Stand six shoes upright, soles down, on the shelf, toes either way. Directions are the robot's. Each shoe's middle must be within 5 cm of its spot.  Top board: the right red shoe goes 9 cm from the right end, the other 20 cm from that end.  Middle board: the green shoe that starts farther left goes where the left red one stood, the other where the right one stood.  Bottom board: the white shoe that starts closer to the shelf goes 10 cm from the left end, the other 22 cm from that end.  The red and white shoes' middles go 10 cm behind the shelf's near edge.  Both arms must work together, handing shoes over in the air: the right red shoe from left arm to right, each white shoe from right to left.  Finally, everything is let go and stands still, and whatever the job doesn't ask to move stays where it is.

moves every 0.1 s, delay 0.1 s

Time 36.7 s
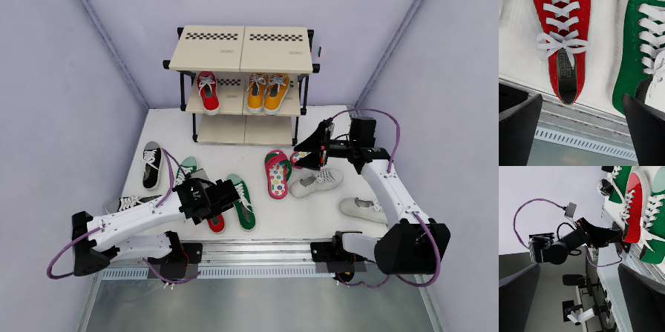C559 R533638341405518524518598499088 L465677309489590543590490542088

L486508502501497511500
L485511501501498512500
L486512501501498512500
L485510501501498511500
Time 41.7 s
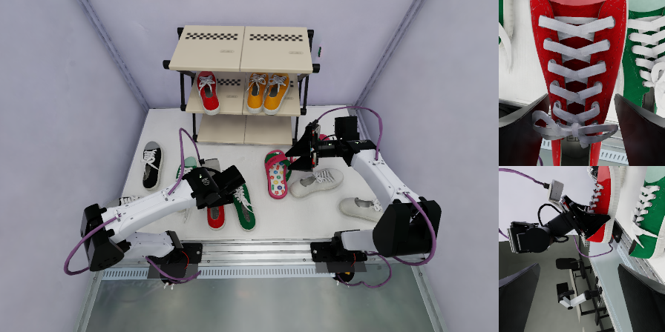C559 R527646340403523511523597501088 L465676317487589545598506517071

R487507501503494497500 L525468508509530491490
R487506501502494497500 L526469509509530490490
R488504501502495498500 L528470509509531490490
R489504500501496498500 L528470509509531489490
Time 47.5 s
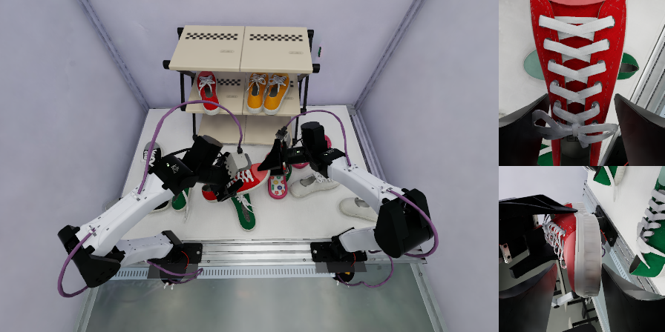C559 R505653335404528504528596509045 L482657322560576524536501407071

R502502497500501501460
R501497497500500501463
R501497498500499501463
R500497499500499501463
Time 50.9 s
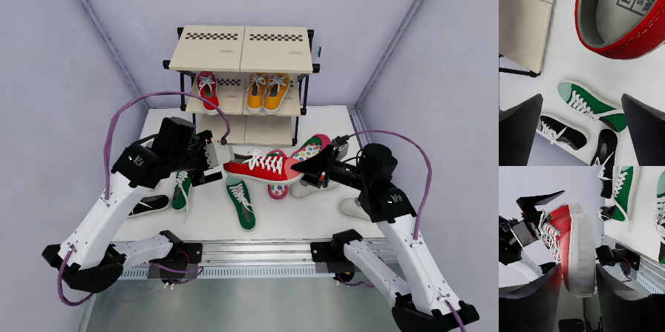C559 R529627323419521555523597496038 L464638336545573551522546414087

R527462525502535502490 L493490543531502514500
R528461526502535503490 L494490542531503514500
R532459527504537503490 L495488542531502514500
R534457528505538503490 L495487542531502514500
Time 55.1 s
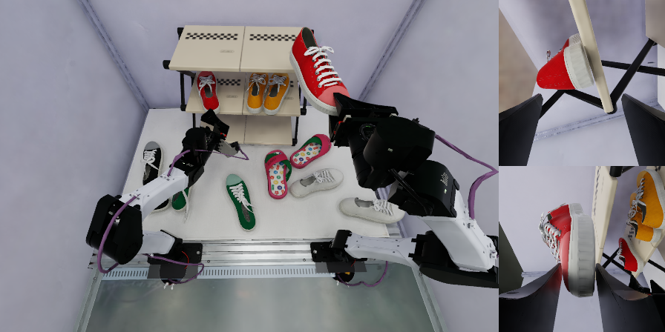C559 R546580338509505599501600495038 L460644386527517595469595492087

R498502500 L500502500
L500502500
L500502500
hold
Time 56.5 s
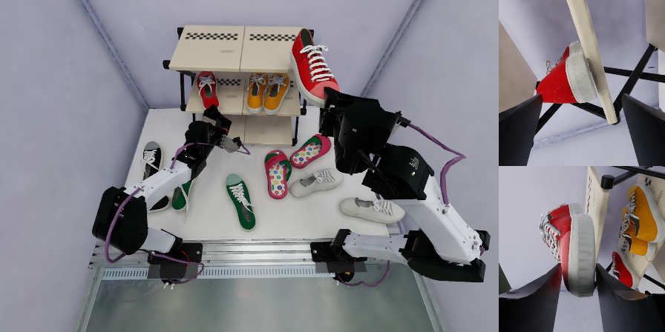C559 R542584349520509598504599490038 L462644391528519594469594490087

R491493523504516504490 L508502513498503500500
R499484517506517506490 L507500512
R493484522506516506490 L506498512499502499500
R489489524505513504490 L505496510499502498500
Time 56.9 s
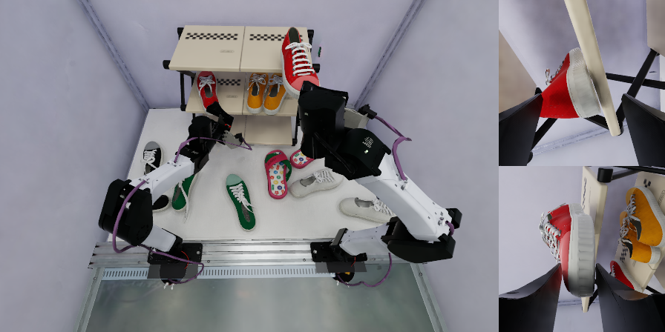C559 R533587358529510595503599489038 L464644395529521593468594489087

R488490524504512502490 L505495510499502498500
R494493531503510501490 L503491508498502496500
R501494536503509502490 L502488505498501495500
R510493531503508502490 L501489503498501494500
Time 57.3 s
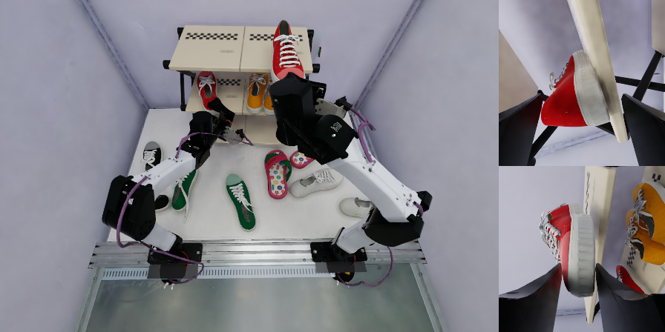C559 R525588369536509593502599489038 L464641399529520593469594489087

R513492533504506502490 L501491502497501492500
R510493534503503502490 L500493501497501491500
R507492528503501502490 L500493501497501491500
R507497530503501501490 L499494501497500488500
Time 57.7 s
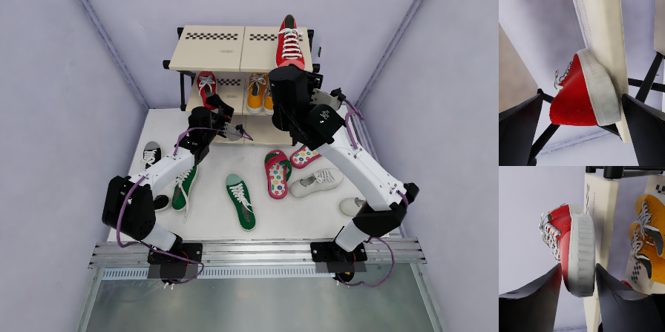C559 R528589379540509591500600490038 L464639399529521593473595487087

R504500526 L499494501497499486500
R505500525503500501490 L498494501497499485500
R504501521 L499494501498500487500
R503505519 L499495501497500486500
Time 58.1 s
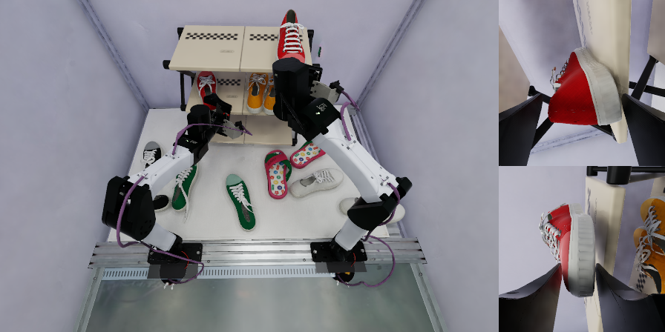C559 R530590387541508591499600491038 L463639400529521593481597483087

R501506515 L499496500497500486500
R502504512 L499496500496499486500
R504503511 L499497500497500487500
R504505509 L499497500497500488500
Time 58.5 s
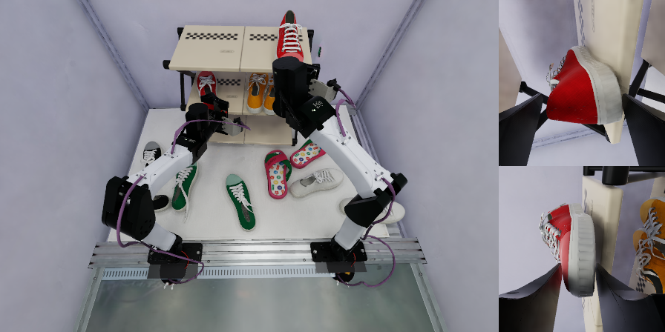C559 R530592391540509591499600491038 L463638400529521593492598480087

R503507507 L499497500498500490500
R503509505500502498490 L500496500498500491500
R503507504 L500495500499501491500
R504506502 L500496500499501493500
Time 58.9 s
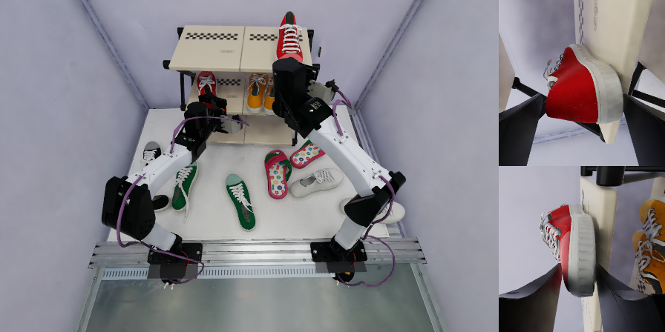C559 R529594393541508591498600492038 L462638401529521593498598479087

R505505502 L501497500499501494500
R505505501499501497526 L502497499499501495460
R505505501499501497526 L503497499500502496460
R505505500498501497525 L503496499500502496460
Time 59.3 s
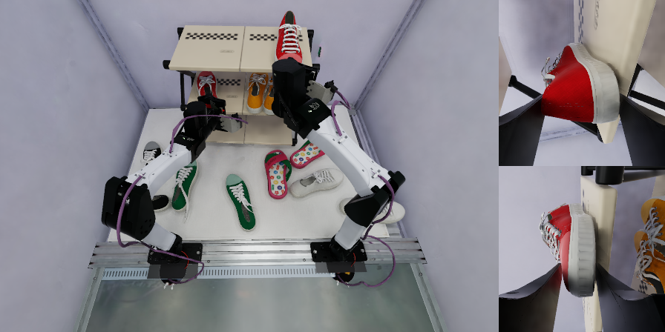C559 R529594393541507591496600494049 L461639401529522593500597477075

R506509500496501495500 L503495499501502497460
R506511499495501494500 L502495499501502497460
R505510499495501494500 L502495499501502497460
R503506498496500496500 L502496499501501497490
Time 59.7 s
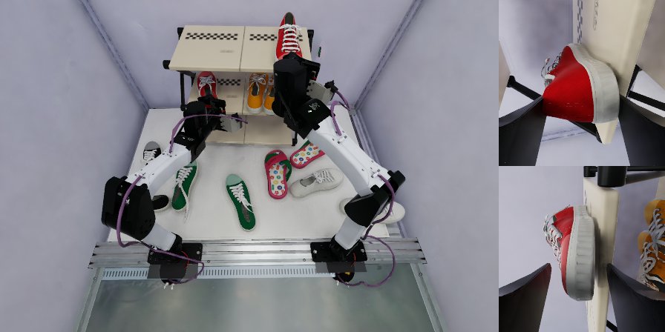C559 R530595394541507591497600494062 L461639401530522593501597477073

R502502497498500497500 L502495499
R502500497 L501496499
R501499498 L501497499
L501497499
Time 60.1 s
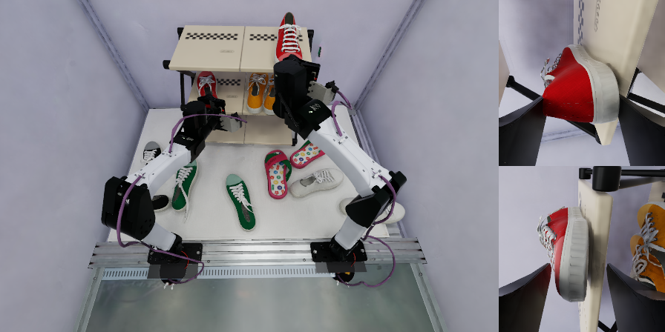C559 R531595394541507591500600492062 L461639401530521593503597477073

L501497499
R499502501 L501497499
R499502501 L501497499
R499502501 L501497499
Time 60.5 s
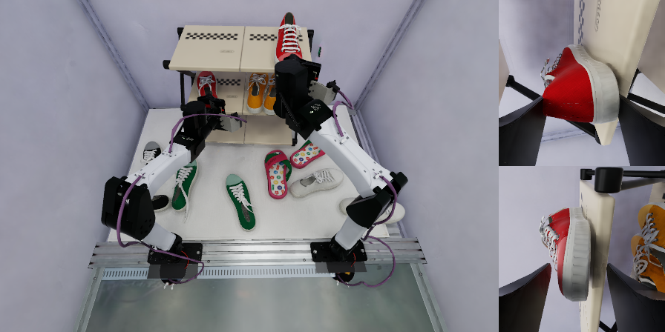C559 R531595393541507591500600492062 L461639401530521593504597477073

L501498499
L501498499
L501498499
L501498499
L501498499
L501498499
L500498500
L500498500
L499498500
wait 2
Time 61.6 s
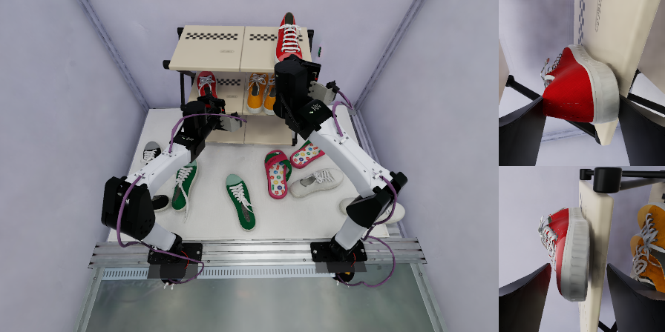C559 R531595393542507591500600492062 L461639401530521593504597477073

L500498500
R502501489499502500500 L500491494501500501490
R504501477499505501500 L499484488501499502490
R499504468497501500500 L501483478
R493503461496497500500 L500483472501497502490
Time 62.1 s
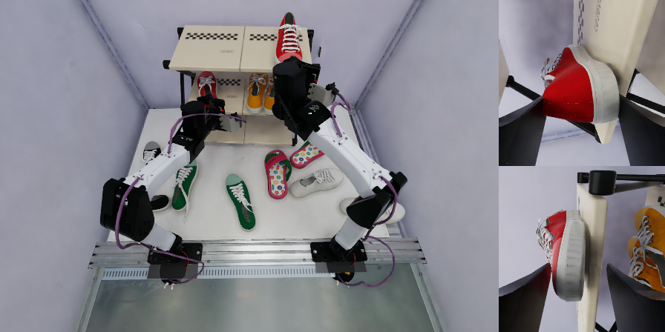C559 R531597392544508590500600491062 L462638399531522592504597475073

R509505464492494500525 L501486469502496503490
R527509470489494500525 L497490470502494503490
R535513478487494499518 L493494477501493504490
R538519479485494499500 L490494476501492504490
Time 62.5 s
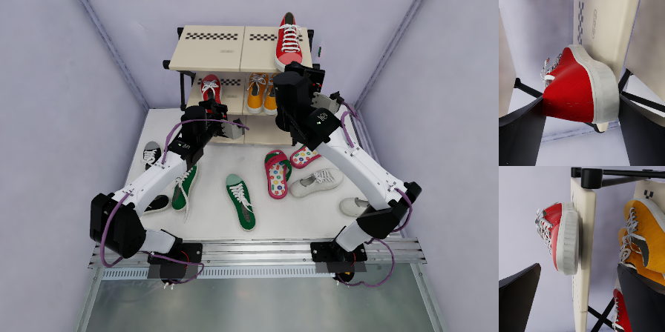C559 R535597381540514591501599485087 L466635387535524591503596473073

R533525479483494499500 L491493474500491504490
R530533477481494499500 L492492470500492504490
R520529482484495499500 L491491479501492504490
R514532482484495499500 L491489476502492504490
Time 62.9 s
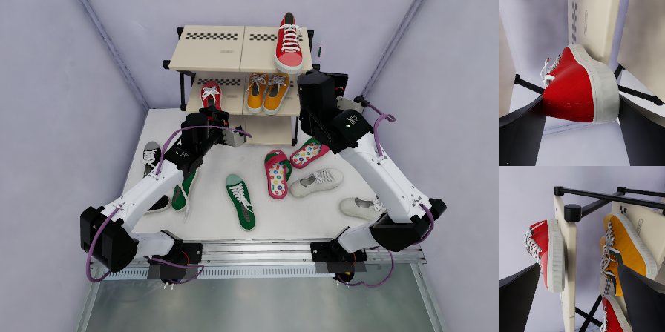C559 R545601376538523590502597474087 L467633379534526590502596471073

R509533482483494499500 L492489472501492505490
R509539481481494499500 L494489464500492505490
R508529485485496499500 L494490473501493505490
R506530484485496499500 L492489474501492504490
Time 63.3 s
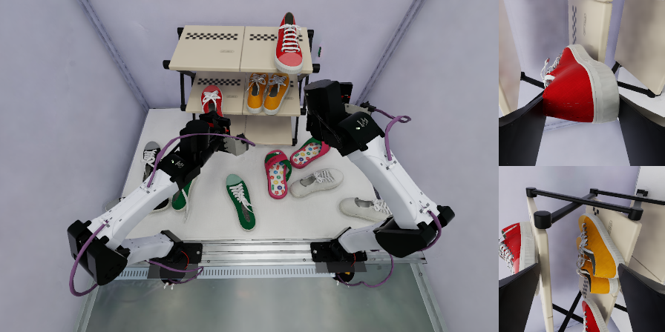C559 R548609371535535587505592461087 L470630369535527590501595470073

R504531483484496499500 L491489474501491505490
R506537481482495499500 L493488468500491506490
R506528484485497499500 L492487477502492505490
R505529483485497499500 L492480477503492504490
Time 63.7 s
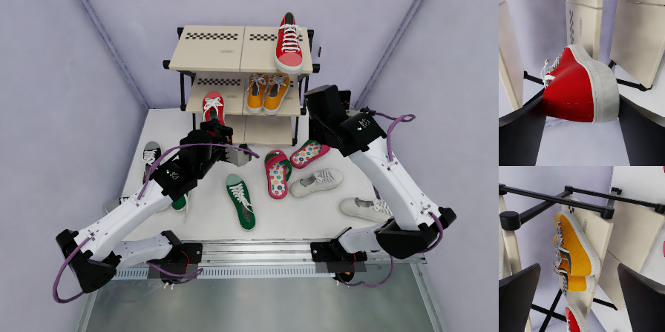C559 R550618367533547582509585448087 L473628356537530588498595468073

R504529483484497500500 L491474476504491503490
R504535482482496499500 L492470470504490504490
R505529485485497500500 L492472477505492503490
R504530484485497499500 L491470479505492503490
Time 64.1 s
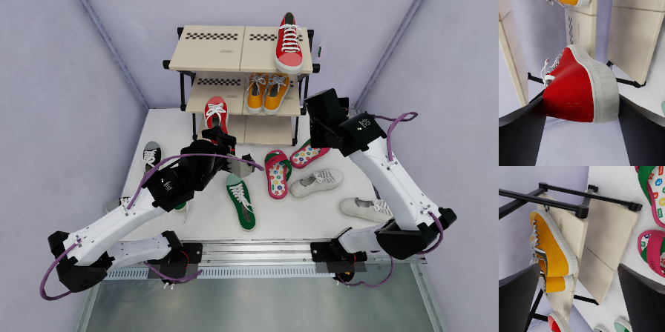C559 R551625365532555577511579439087 L475624348538531587497595468073

R503530483484497499500 L492472480505491504490
R504534481482496498500 L495469475505492506490
R504528484485497498500 L496473481505493505490
R504530484484497498500 L498472486505494505490
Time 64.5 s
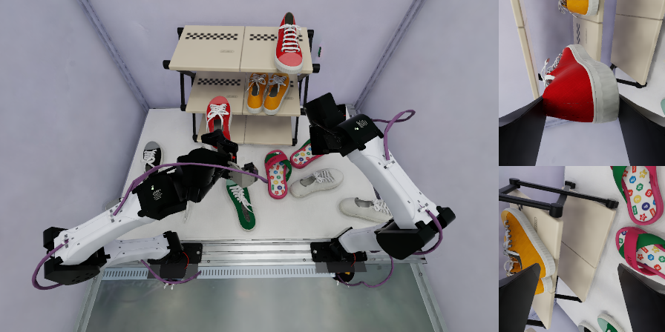C559 R552633361531565569514569429087 L479615336543528586497595470073

R503531483483496498500 L500472490505494506490
R504535482481496497500 L506468487506496507490
R504532484483496497500 L508472489506497507490
R503533484483496496500 L509471494506497507490
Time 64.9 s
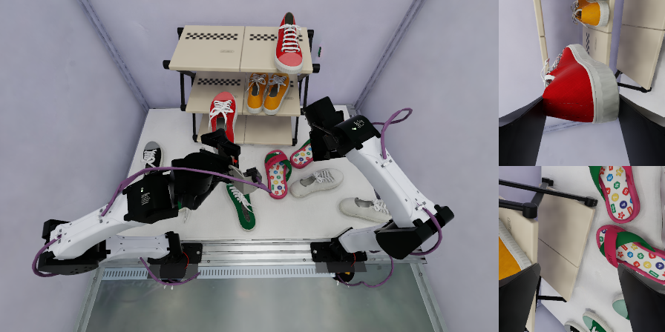C559 R553640357530572562516561422087 L482606330548525584498596473073

R503535484482496496500 L509470500507496508490
R503538483480496496500 L512463502508497508490
R503532485482497497500 L510468503508497508490
R504532485482497497500 L512469509508498508490
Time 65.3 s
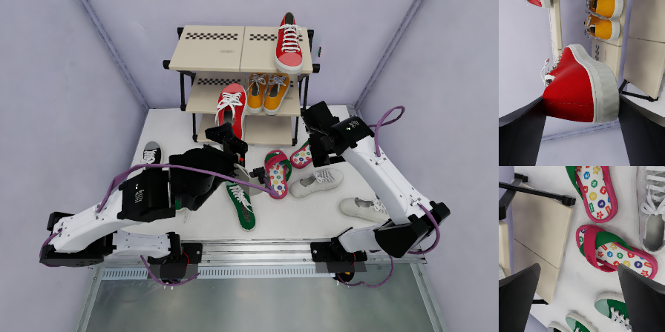C559 R553647355531578555519551416087 L487597328552522583498597475073

R504533484482497496500 L513470517507498508490
R505537482481497496500 L519466522507499508490
R504532484483497496500 L517473521506499508490
R504533483482497496500 L516479528506499509490
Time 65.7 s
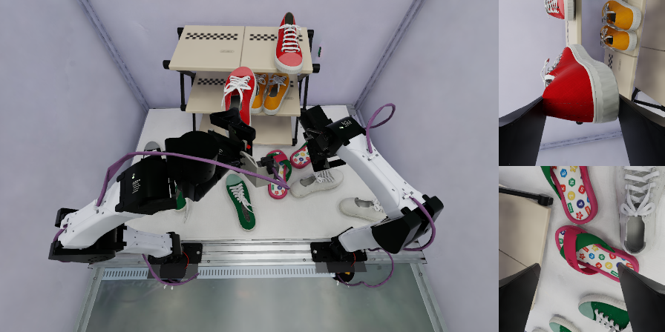C559 R554656352532584544523538410087 L493585331555518582500598479073

R505533482481497497500 L516484534505500509490
R506538480478496496500 L518483543505500509490
R505531482482497497500 L515488534505499508490
R505532482482497497500 L515494532504500508490
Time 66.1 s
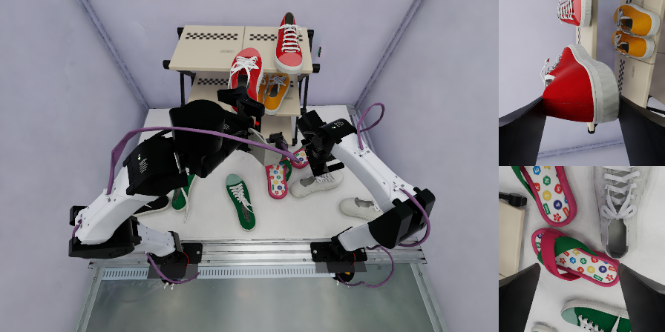C559 R555664349534588533526525407087 L496579341555517582498598481073

R505531482482497497500 L513498529503500508490
R506533482482497497500 L511496533504499506490
R506531484483497497500 L509496533504498505490
R505526486486498498500 L507499528504498506490
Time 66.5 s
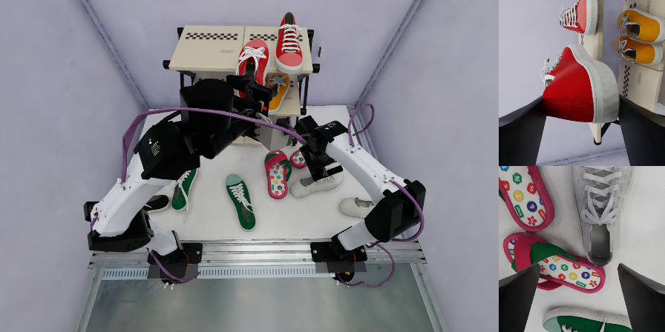C559 R557673345536591522529512405087 L500579347557519580495598480073

R504520489490499499500 L506497523504498505490
R504517491491499499500 L504496520505498504490
R504515492492500500500 L502496519505497504490
R504514493492500500500 L501496519505496504490
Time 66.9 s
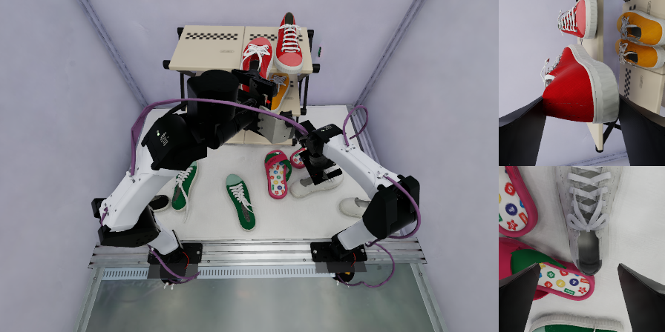C559 R558677344536591518530507405087 L501579350559521578494598479073

R504514493493500499500 L501496520505496504490
R503514492493500499500 L502496521505496504490
R503512492493500499500 L500497519505496504490
R502509493494500499500 L500496517505496504490
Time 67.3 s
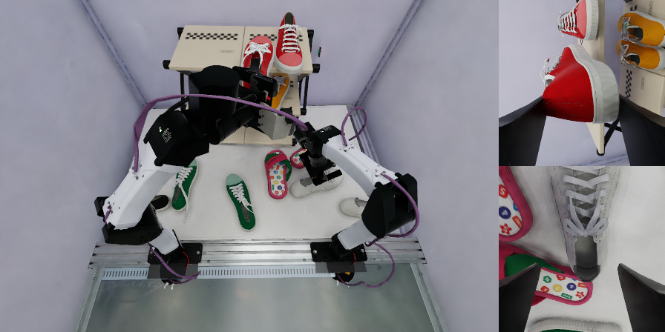C559 R559680344537592516530505405087 L502579353559521578494598479073

R502507493494500500500 L499496514505496504490
R502505493494500500500 L499495513505495503490
R502505492494500500500 L499496513505495503490
R502505492494500499500 L499496513505495503490
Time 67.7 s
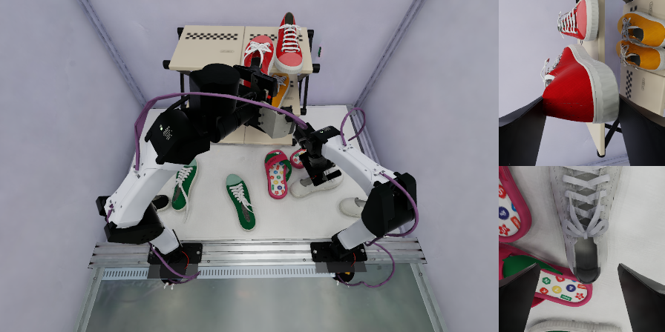C559 R559680344536592516530504405087 L502579353559521578493598479073

R502505492494500499500 L499496512505495503490
R502504493495500499500 L497495509504496502490
R502502494496500500500 L496493505504496500490
R502500495 L495491502503498498490
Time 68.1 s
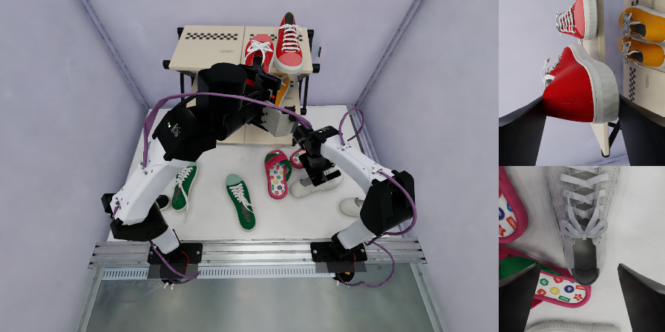C559 R558681344536592513530502405087 L503580356556522580489598481073

R502500496 L496492500502499497490
R501500497 L498495498
L499497497
L499499497
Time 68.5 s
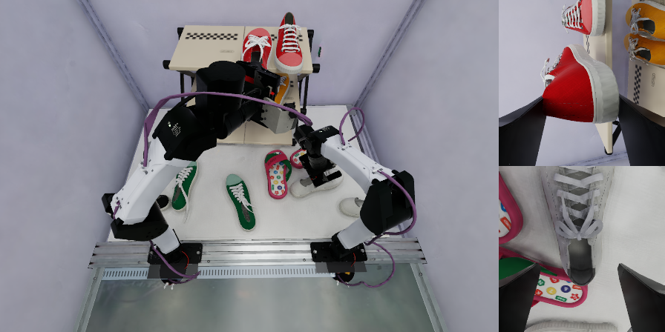C559 R559682342536592511530500405087 L502578357555519581491598483073

L499500497
L499500497
L499500497
L499500497
L499500497
L499501498
L501503499
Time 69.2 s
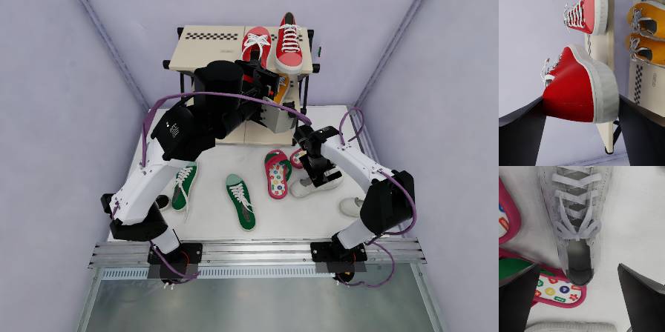C559 R559682342536592511530499405087 L501577357555518582492598484073

L502504500
L503505501
L503505501
L503505501
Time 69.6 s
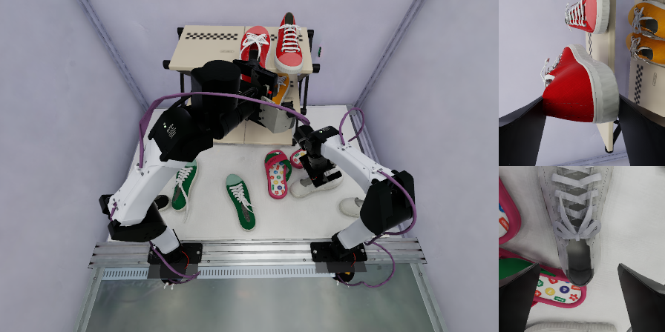C559 R559682342536592511530499405087 L501577356555518582493598484073

R503506507502500500500 L507509513499501502490
R505513514504500501500 L512512525499503503490
R509519515503500501500 L512514539499502503490
R510520516503500501500 L513517549500501503490
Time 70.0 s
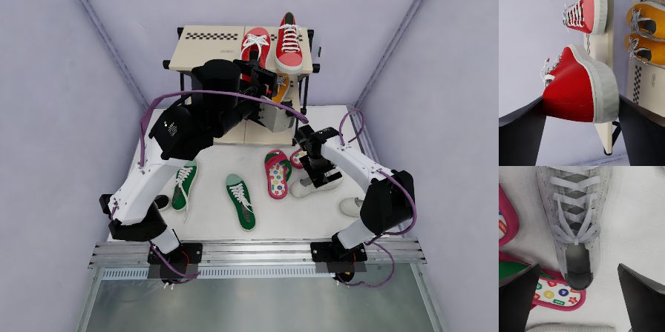C559 R560684342537592511530499405087 L501579359555519581492598482073

R508517514 L513513543501501503490
R506519511 L511507540502502502490
R507522509501500500500 L509498540504502500490
R506521508 L506493536505502499490
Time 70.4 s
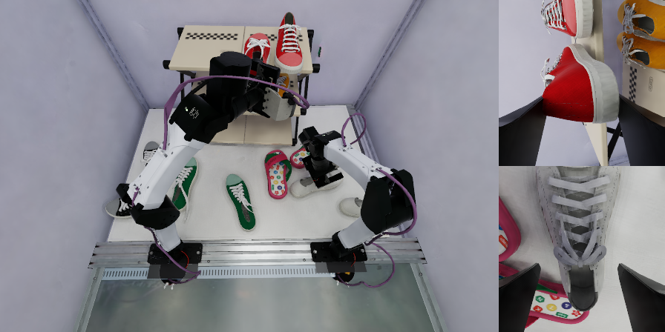C559 R564689344536593512529501404087 L504586374554524581490597478073

R506521508 L504500537504501500490
R505519509 L505506536503502501490
R505518508 L507507534503502501490
R503514507 L507504525504502501490
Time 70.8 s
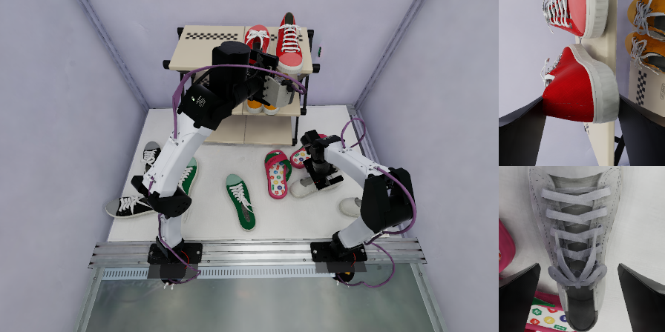C559 R566694345536593512529501404087 L504588385553523582491597479073

R502513507 L506502521504502500490
R502512507 L505499516505502500490
R503513507 L505499518506502499490
R503512506 L504502520505501500490
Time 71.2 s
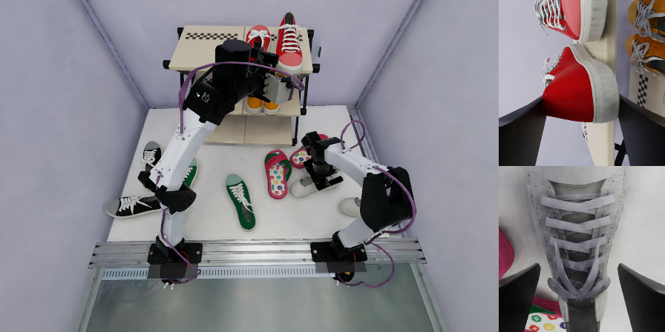C559 R566696345536593512529502404087 L505589389554522581491597479073

R503511505 L504506516504501501490
R502510504 L503502511504501501490
R503510503 L504505509503501501490
R503511503499500499500 L501507505
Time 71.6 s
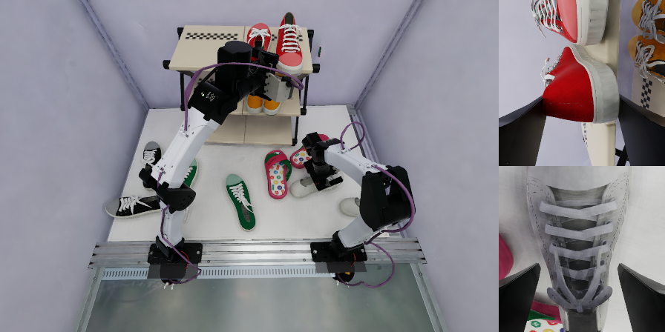C559 R567698346536593513529502404087 L506591393554520582492598481073

R503511503 L499509503500501503490
R502509503 L499509502499501503490
R502507503 L499509502499501504490
R502506503499500499460 L499509502499501504516
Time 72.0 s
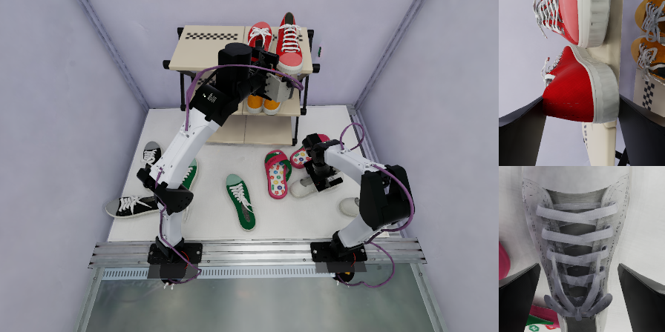C559 R567699345536593512529501404087 L506591393554518582493598483073

R502505503499500499460 L499509502499501504516
R502505502498500499460 L499509502498501504515
R502505501498500499460 L499514502496501505500
R502505501498500499460 L499516501495501505500
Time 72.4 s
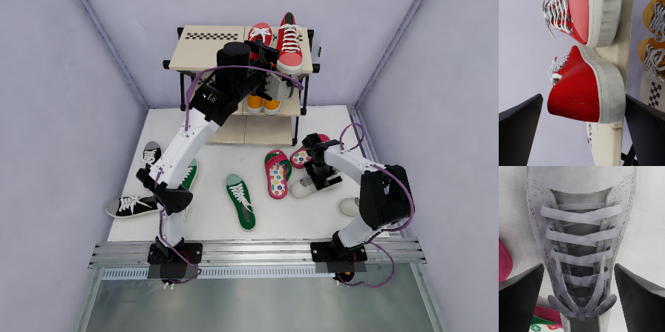C559 R567699346536593513529502404079 L506589394554515583494599487087

R502505500 L499516501495501504500
R502505501 L501514500495501503500
R502505501 L502511500496501502500
R502505500 L502508500497500501500
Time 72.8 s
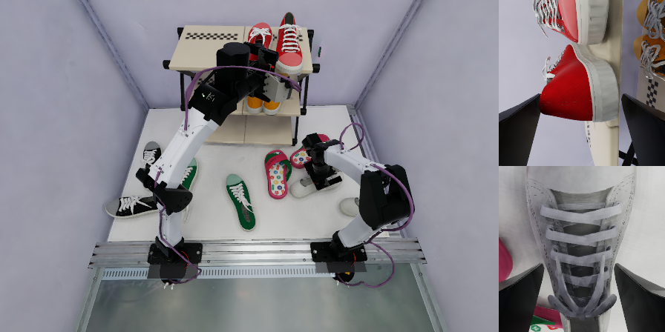C559 R567699346536593513529502404079 L505592394554519582490598484087

R502505500 L501504501
R502505501 L502502501
R502505501 L502502501
R502505500 L501502501
R502505500 L501502501
R502505500 L501502501
R502505501 L501502501
R502505500 L501502501
R502505500 L501502501
R502505500 L501502501
R502505501 L501502501
R504491493495500498490 L499499492
R506478487492500497490 L497497483501498499500
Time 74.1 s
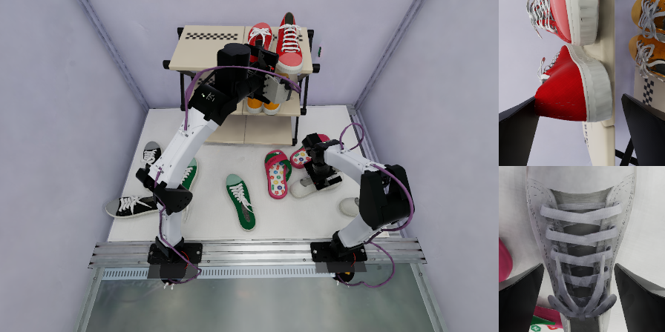C559 R567699346536593513529502404079 L505593394554520582490598483087

R506476486492500497490 L496497482
R505463489494500498490 L494503472497498500500
R502452497499498499490 L493509465493499502500
R500453502 L495512467493500502500
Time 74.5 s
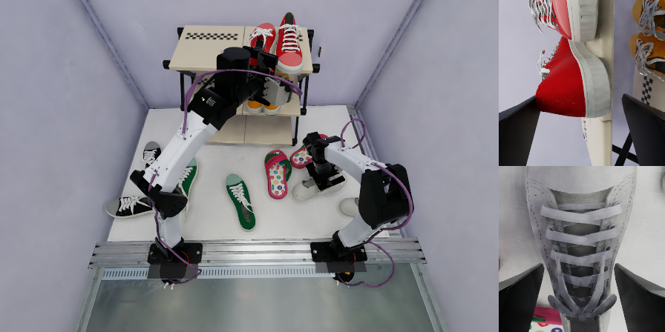C559 R569696343538592505529493405079 L504593391552518583492598483088

R495449506505493501490 L490512462487500499500
R492446505507488502490 L486511460482499496500
R492450505507488502490 L486512465482499496500
R488452504509484502490 L483515463479498495500
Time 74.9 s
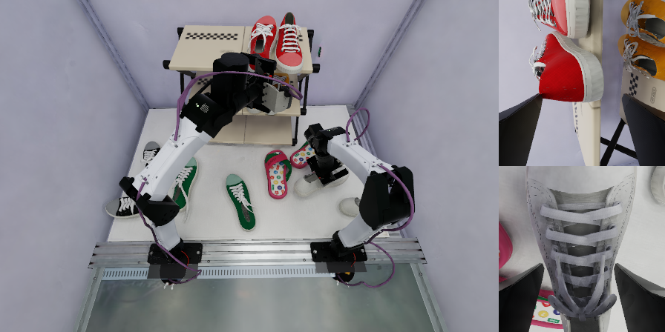C559 R568684345537593508535494407079 L503593381553523581497597475088

R484456500508479502490 L480517462476498493500
R480461497507475502490 L479512463476497489500
R479462498508474503490 L479506462477497485500
R479465498509474503490 L480505464477497484500
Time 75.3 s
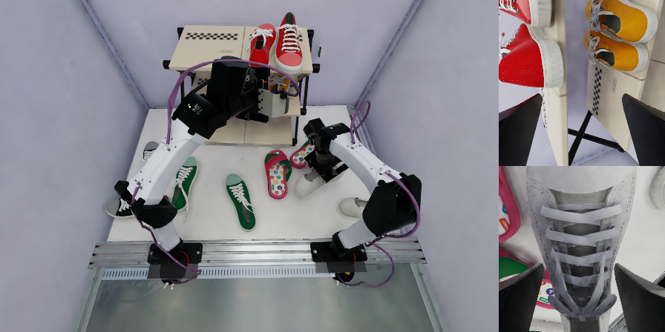C559 R565678344534593515550496414079 L499600375552538577502589455088

R479468498509473504490 L482507466477498484500
R478471499510473504490 L484511470476498484500
R477473500510473504490 L484514474475498485500
R476476500510472504490 L485515476475497485500
